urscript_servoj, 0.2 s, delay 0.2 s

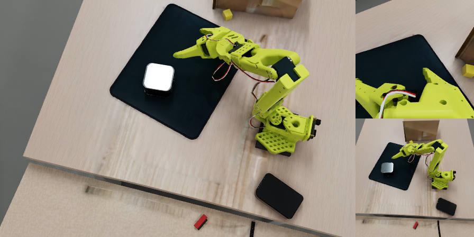R joints 38 -5 52 -10 92, 212 -162 50, 62 -50 -61, -63 -78 0, 87. Camera 130 296 825, 9 -30 -95, -96 -27 0
servoj([0.6714, -0.0954, 0.9114, -0.1733, 1.6107])
rq_move(62)

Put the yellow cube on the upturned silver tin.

servoj([1.0190, 0.1755, 0.2602, 0.5744, 1.5404])
rq_move(60)
